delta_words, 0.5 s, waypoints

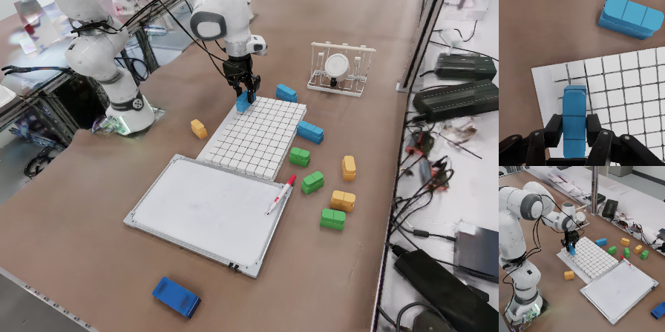R -83 637 889, -1 100 -1, 84 0 -54, 30. Camera 722, -8 76 65, 99 11 0

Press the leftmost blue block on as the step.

R left 55 up 4 near 70 ccw 9 close 30
